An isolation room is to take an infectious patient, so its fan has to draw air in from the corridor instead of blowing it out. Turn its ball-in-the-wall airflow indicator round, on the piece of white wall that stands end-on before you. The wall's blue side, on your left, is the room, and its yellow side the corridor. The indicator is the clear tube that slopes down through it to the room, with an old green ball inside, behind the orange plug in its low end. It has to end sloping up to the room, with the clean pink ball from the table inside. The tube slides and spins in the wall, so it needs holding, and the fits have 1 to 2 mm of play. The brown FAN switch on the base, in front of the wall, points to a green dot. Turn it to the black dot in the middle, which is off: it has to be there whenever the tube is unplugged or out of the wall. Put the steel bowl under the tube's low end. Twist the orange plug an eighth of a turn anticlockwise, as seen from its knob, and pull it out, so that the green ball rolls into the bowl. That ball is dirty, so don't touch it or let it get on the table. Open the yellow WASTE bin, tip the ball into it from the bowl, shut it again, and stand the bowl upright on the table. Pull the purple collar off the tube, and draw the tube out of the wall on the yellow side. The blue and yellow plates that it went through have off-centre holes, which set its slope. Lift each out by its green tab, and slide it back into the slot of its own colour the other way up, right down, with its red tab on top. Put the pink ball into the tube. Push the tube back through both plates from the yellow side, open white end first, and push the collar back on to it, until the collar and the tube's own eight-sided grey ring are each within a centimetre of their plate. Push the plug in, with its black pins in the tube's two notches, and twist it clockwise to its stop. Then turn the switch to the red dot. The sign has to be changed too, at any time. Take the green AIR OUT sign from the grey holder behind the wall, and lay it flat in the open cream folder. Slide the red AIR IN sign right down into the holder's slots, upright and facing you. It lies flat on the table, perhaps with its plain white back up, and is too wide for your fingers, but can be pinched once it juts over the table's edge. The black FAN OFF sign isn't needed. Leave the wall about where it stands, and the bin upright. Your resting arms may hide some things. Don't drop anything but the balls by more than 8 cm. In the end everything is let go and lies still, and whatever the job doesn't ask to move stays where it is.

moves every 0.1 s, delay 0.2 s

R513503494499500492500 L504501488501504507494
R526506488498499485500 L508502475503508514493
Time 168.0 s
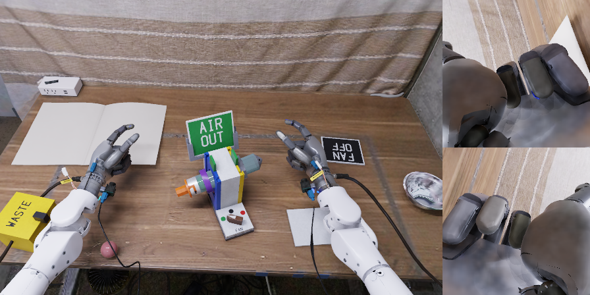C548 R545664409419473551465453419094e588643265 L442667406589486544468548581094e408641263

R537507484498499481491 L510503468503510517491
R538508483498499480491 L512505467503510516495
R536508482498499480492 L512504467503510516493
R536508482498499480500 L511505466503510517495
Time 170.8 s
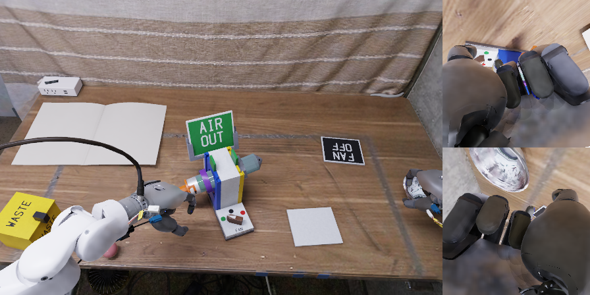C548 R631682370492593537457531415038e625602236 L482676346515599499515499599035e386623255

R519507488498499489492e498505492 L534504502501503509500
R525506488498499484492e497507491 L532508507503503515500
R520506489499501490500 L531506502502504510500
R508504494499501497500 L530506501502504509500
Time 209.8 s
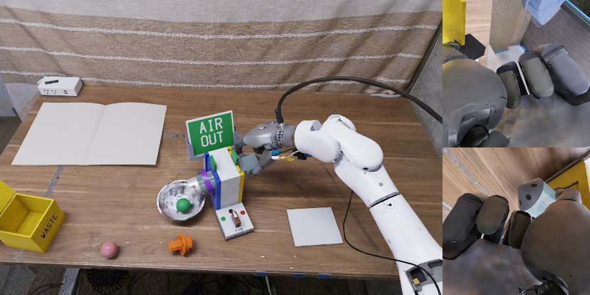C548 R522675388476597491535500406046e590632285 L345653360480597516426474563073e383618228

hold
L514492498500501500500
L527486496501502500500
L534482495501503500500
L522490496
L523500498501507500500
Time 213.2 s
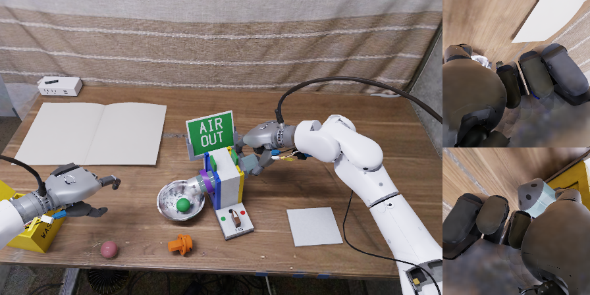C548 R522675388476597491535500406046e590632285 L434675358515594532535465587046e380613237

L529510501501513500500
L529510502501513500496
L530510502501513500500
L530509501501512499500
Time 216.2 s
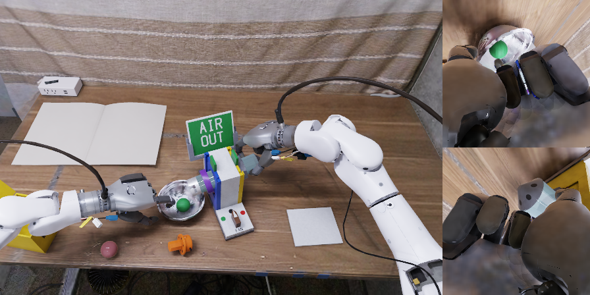C548 R522675388476597491535500406046e590632285 L463693360527593525568463563033e391626264

L502507503
L502506503
L502507503
L502507503
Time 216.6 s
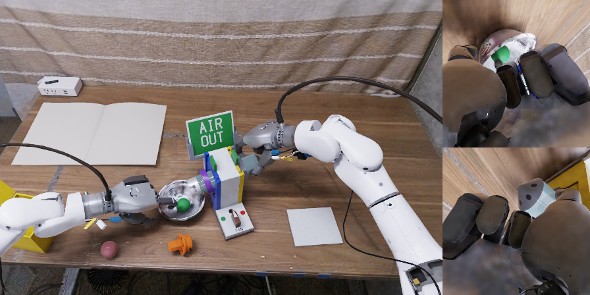C548 R522675388476597491535500406046e590632285 L463696361527593525568463563033e392627265

L501505502
L501501501500500499468
L500500501500500499468
L500500501500500500494
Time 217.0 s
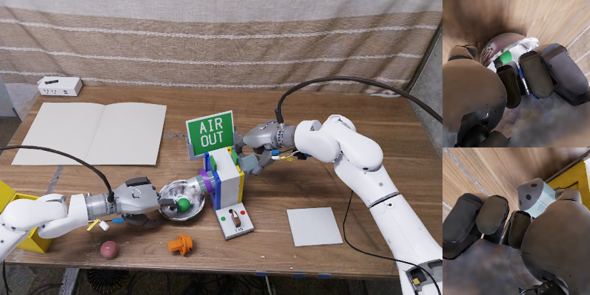C548 R522675388476597491535500406046e590632285 L464698361528593525568462563004e393628266

hold
hold
hold
hold
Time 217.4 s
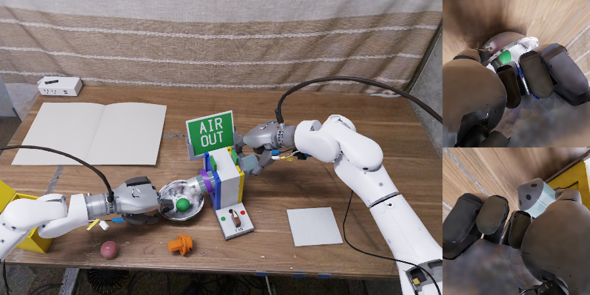C548 R522675388476597491535500406046e590632285 L464697361528593525568463563000e392627265

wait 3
L488494496
L476488492
L466487490
L464489489501499500500
L472493491
L474492493500491500500
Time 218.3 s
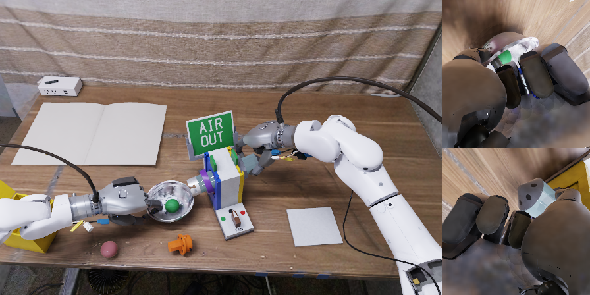C548 R522675388476597491535500406046e590632285 L454694358527593525568463563000e388623261

L474488494500484500500
L473490491500481501500
L477492489500481500500
L479492490499481500500
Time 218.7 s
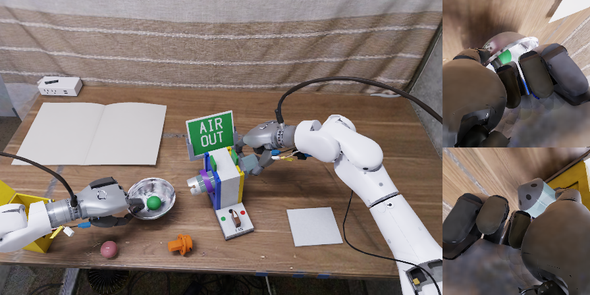C548 R522675388476597491535500406046e590632285 L442689356521593531552462576000e382617248

L479492490499481500500
L480489491500481500500
L480489492500480500500
L480488492500480500500
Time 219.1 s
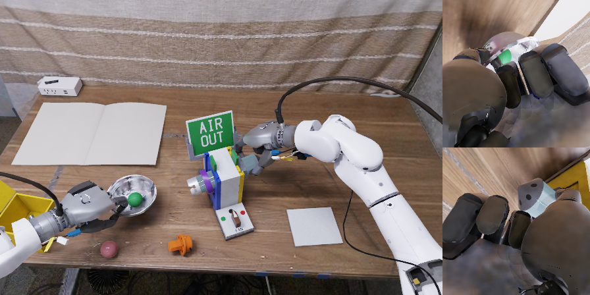C548 R522675388476597491535500406046e590632285 L434685354512593535530463588000e380614233

L480488493500480499500
L480487494500481499500
L480487495501481500500
L481486496501480500500
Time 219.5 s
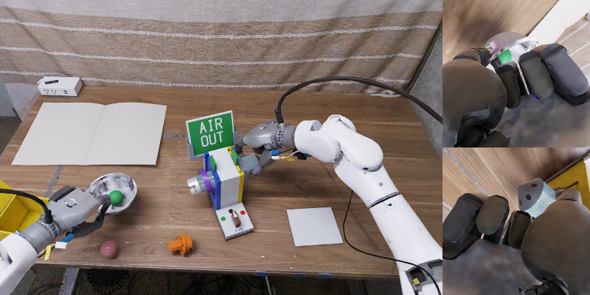C548 R522675388476597491535500406046e590632285 L425681352501593537504463593000e383615220

L482486495501480499500
L483486495501480499500
L483488495500481499500
L492492497500489499500e505506497
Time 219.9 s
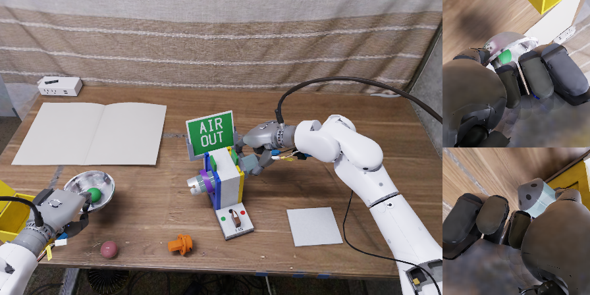C548 R522675388476597491535500406046e590632285 L417677351491593536481463591000e387618213

L494492499501490499500
L490492499501489500500
L491492499501488499500
L496494500501493500500
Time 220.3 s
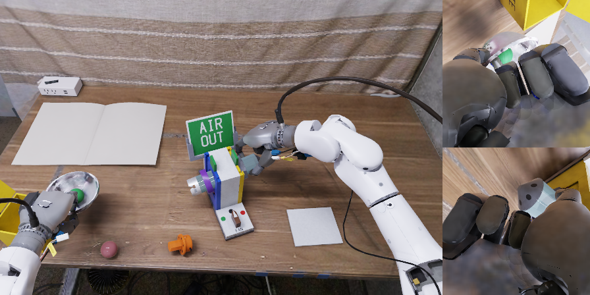C548 R522675388476597491535500406046e590632285 L412675349485593534465463586000e390622211

L498495501501495500500
L495495500500495500500
L494494500500494499500
L495494500501494500500
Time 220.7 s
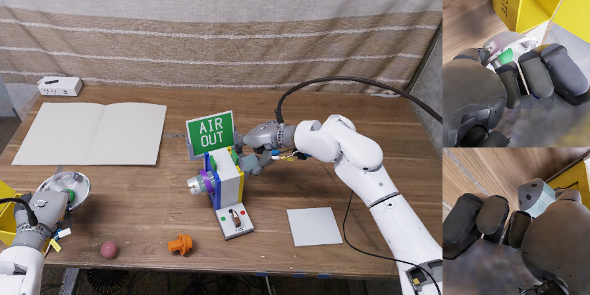C548 R522675388476597491535500406046e590632285 L410673349482593532456463582000e393625212

L495494501501494500500
L495495500501494499500
L497496501501496500500
L500497501
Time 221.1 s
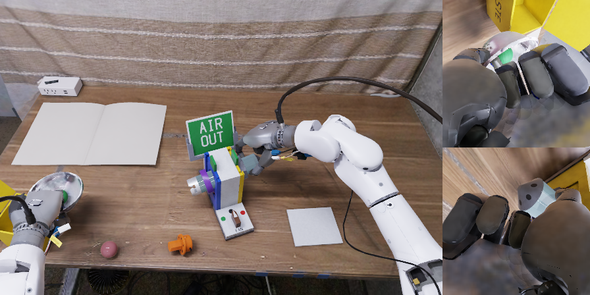C548 R522675388476597491535500406046e590632285 L407671348479593531449463578000e394627213

L501499501
L500498501
L500498501
L500498501
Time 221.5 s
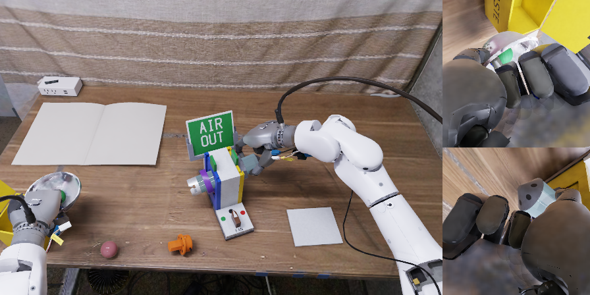C548 R522675388476597491535500406046e590632285 L407671349481593531448464577000e395628212

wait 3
L500494501503500492500
L501489501505500485500
L496485500506499483500
L494485499507499483500
L492487498507499483500
L491489498506499483500
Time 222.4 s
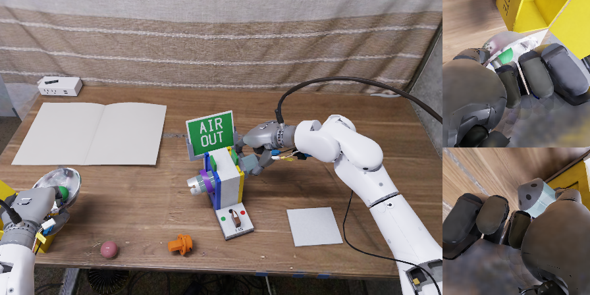C548 R522675388476597491535500406046e590632285 L409666349505592540440471575000e399628206

L489491498506499483500
L488492498506499483500
L487494497506498482500
L487495496506498482500
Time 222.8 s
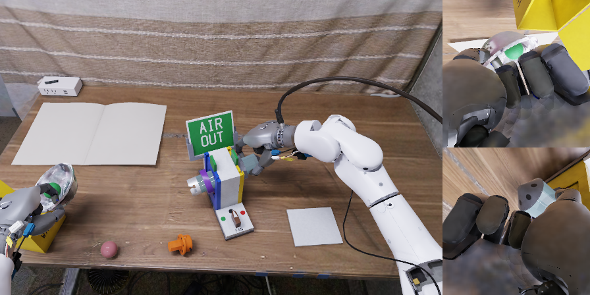C548 R522675388476597491535500406046e590632285 L408663349525585546435480573000e404629200

L487497496506499483500
L486498496505499483500
L485500496505499482500
L485499497506499482500
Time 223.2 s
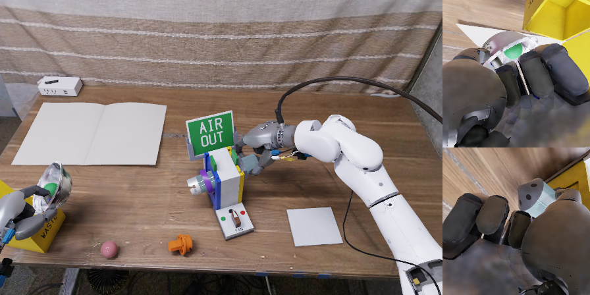C548 R522675388476597491535500406046e590632285 L405661347545572553430491571000e409630198

L485502497506499482500
L485503496506499482500
L484502496506499482500
L484501496506499482500
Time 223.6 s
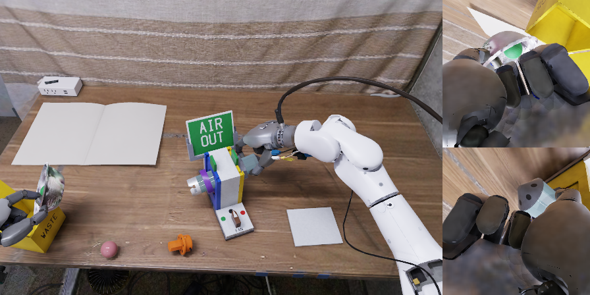C548 R522675388476597491535500406046e590632285 L401661346562552559429503571000e412633199

L484499496506499482500
L484498496506500482500
L485498496506500484500
L486498497505499487500
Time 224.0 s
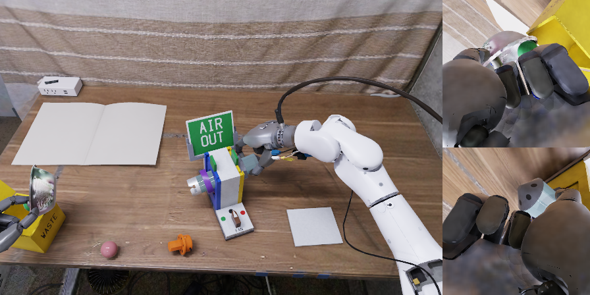C548 R522675388476597491535500406046e590632285 L396661344572529562432516572000e414636202

L489499497503499489500
L494499498502500493500
L494499498502500494500
L492498498503500492500
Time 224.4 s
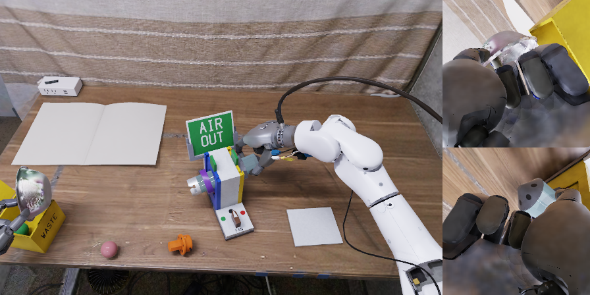C548 R522675388476597491535500406046e590632285 L392660343576514564435522572000e415639205

L491499498503499490500
L492499498503499491500
L496500498502500495500
L498500499
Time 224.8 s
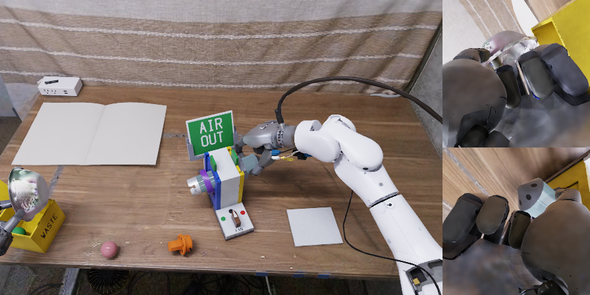C548 R522675388476597491535500406046e590632285 L389660343576503565437527573000e416640207

hold
hold
hold
hold
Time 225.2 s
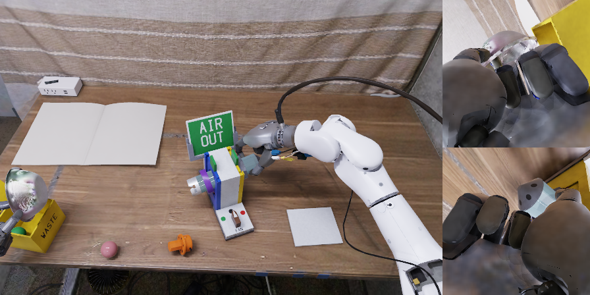C548 R522675388476597491535500406046e590632285 L389660342576502564438527573000e416640207

hold
L505501502498500507500
L510502504495500515500
L513501504494500518500
L513501503494500518500
L513501502494500518500
L513501502494501518500
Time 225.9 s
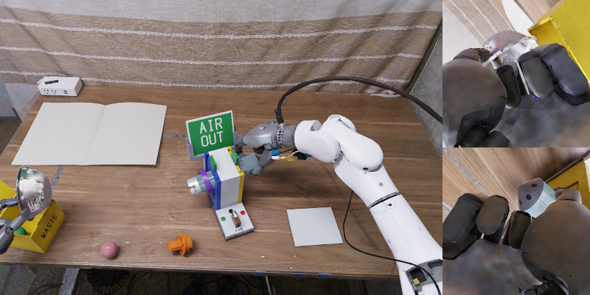C548 R522675388476597491535500406046e590632285 L393661344573524564432518571000e415638204

L513500503494501518500
L512500503494500518500
L513498503494500518500
L514498502494501518500
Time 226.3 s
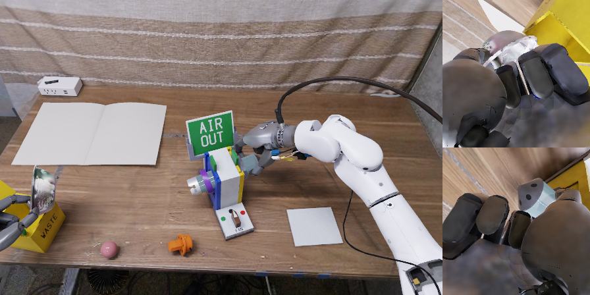C548 R522675388476597491535500406046e590632285 L397662346564547561429506570000e412634200

L514497503495501518500
L513498503495501518500
L512500502494501518500
L512500502494500518500
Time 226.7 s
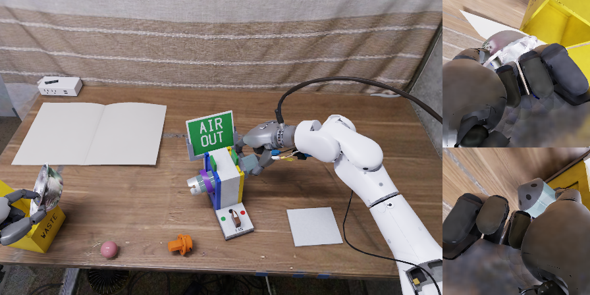C548 R522675388476597491535500406046e590632285 L402662347547569555429492570000e409630198

L512502502494500518500
L513503502494501517500
L511504501494503517500
L510505501495504517500
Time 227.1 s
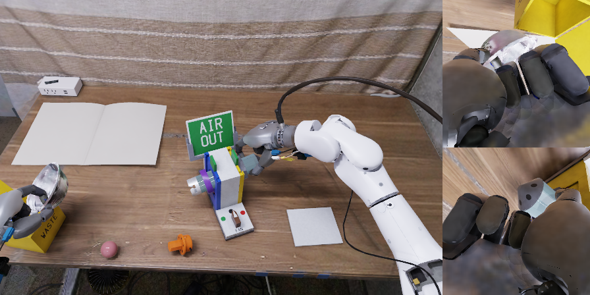C548 R522675388476597491535500406046e590632285 L404662348527584548433481571000e404628199

L508504499497508515500
L508503497498512513500
L505502494499514513500
L504501492499515513500
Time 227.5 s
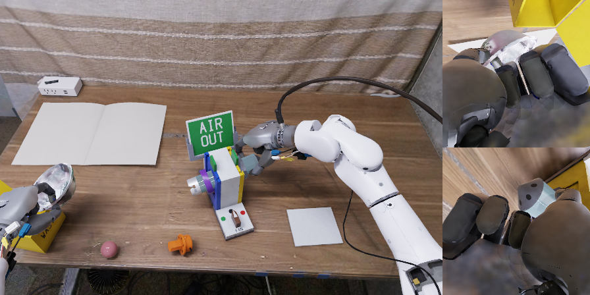C548 R522675388476597491535500406046e590632285 L408664348516589543445472579000e398624201

L506501490499515513500
L507501489500515513500
L508508489500515513500
L507515490499515513500
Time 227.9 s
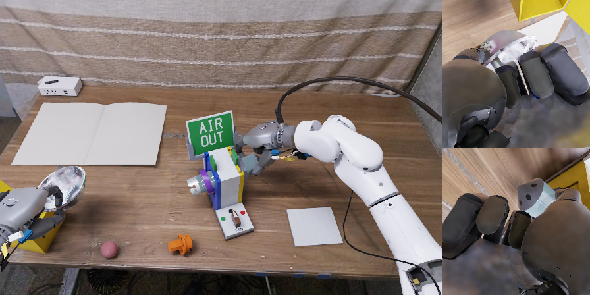C548 R522675388476597491535500406046e590632285 L412664345509591540468465588000e392616201

L504527493499512510500
L501535496500509508500
L501539496499507506500
L502539498499506504500
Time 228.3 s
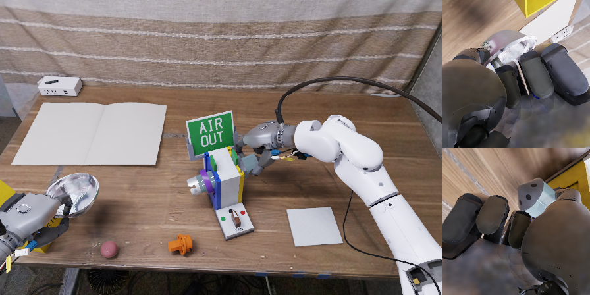C548 R522675388476597491535500406046e590632285 L413672343502592539489462592000e388612204

L501536500499505503500
L500533499499503503500
L501520500
L501516500
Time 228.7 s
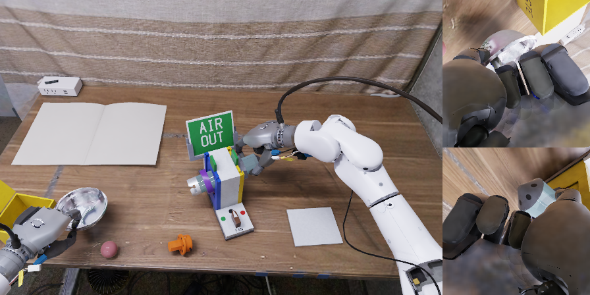C548 R522675388476597491535500406046e590632285 L414687342500593537497463593000e387614208

L501515501
L500516500500501501500
L501511500
L500508501
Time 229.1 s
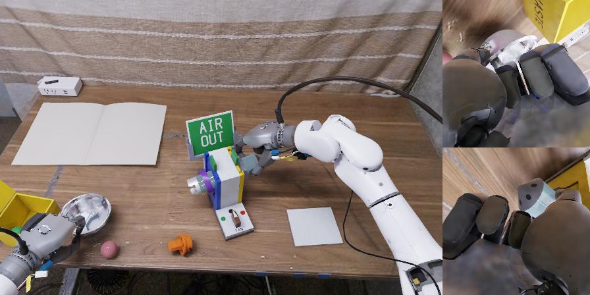C548 R522675388476597491535500406046e590632285 L414693342499593537498463593000e387616210

L501508500
L500508500
L501508500
L500508500
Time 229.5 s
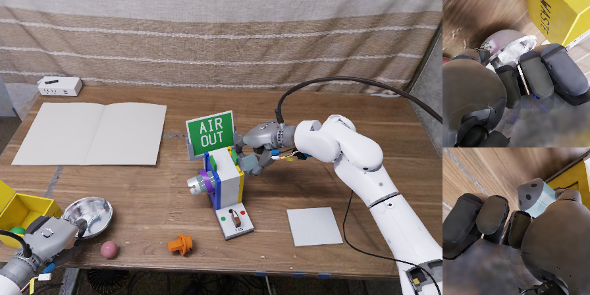C548 R522675388476597491535500406046e590632285 L414695342499593537499463593000e387617211

L500508499
L500507498499500500528
L500506497499500500528
L500504497499500500519
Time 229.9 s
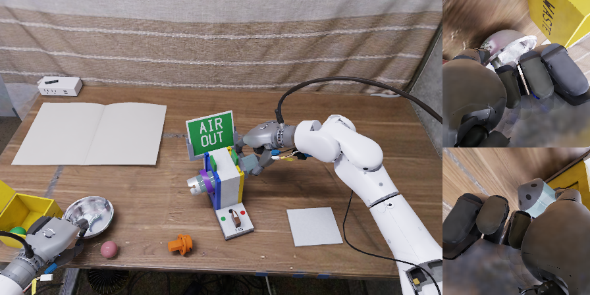C548 R522675388476597491535500406046e590632285 L414696343499592538499462592008e387618212

hold
hold
hold
hold
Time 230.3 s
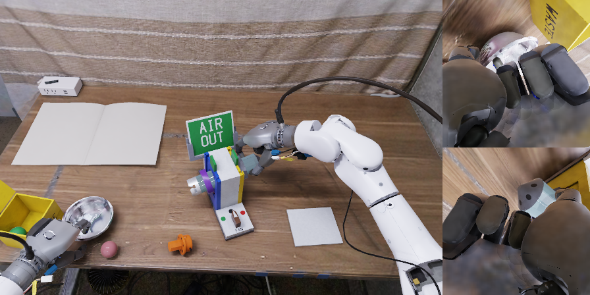C548 R522675388476597491535500406046e590632285 L414697342499593537499463593026e387617211

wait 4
L500487495
L500474490
L482467496500494500506
L463466504499488499506
L453466508499485500508
L453464510499485500506
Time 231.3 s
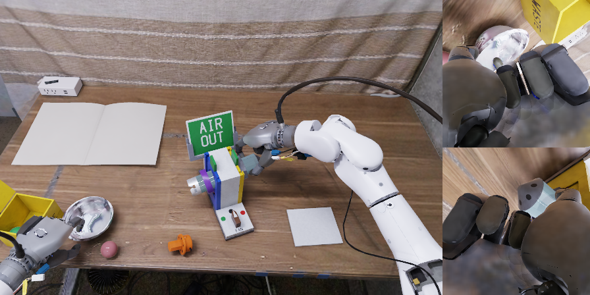C548 R522675388476597491535500406046e590632285 L408687340498593536491464593030e387613207

L455464509499485499508
L455463510499485500506
L455463510499484500508
L455463510500485500506
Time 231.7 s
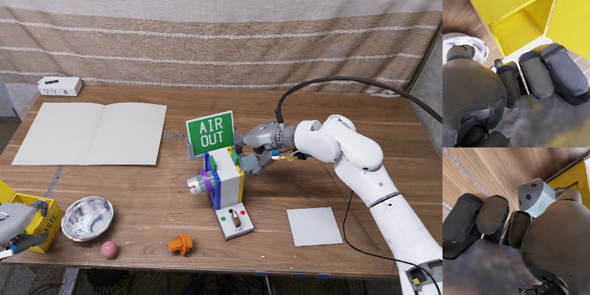C548 R522675388476597491535500406046e590632285 L390675343492595531472467590039e388611204

L455462511500485500509
L454462511499485500506
L455462512500485499508
L456461513500485500506
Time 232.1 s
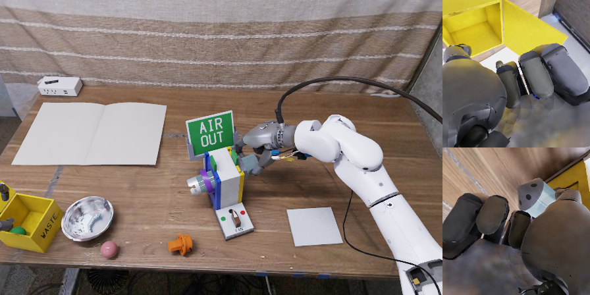C548 R522675388476597491535500406046e590632285 L373663345486596526452471583048e387611205

L460468511500486500507
L467475510500488500505
L474483508500490499500
L481487507500493500500
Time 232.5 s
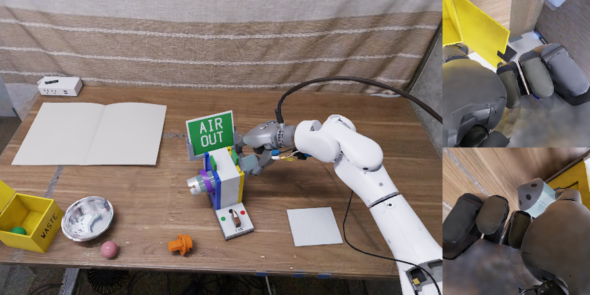C548 R522675388476597491535500406046e590632285 L357652348482596521437472573056e384611211

L484492505500493500500
L486496504500493500500
L489498504500495499500
L491499504499496499500
